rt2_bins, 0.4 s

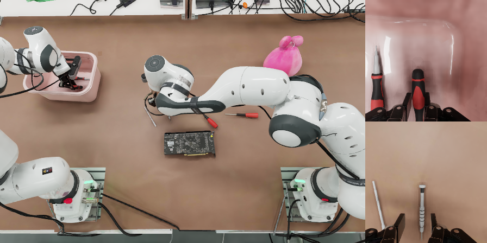R 378 133 70, 0 0 -100, 36 -93 0, 39. L 500 622 35, -17 1 -99, -98 8 17, 20. Camera -44 38 1051, 32 1 -95, 0 -100 -1

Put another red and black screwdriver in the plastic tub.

0 128 128 128 128 127 129 138 128 128 128 128 128 128 255
